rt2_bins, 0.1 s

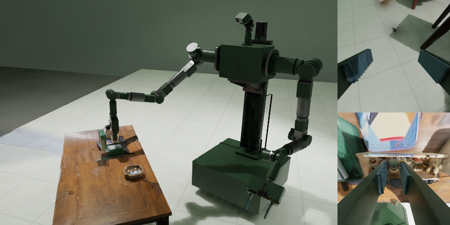R 640 -597 47, 0 0 -100, -56 -83 0, 22. L 642 387 -26, 74 -1 -67, 0 -100 3, 86. Base. Head -44 46. Camera 1756 808 866, -72 -61 -34, -65 76 0

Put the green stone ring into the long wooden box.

0 127 128 125 128 128 128 148 128 128 128 128 128 128 0 128 128 128 128 128
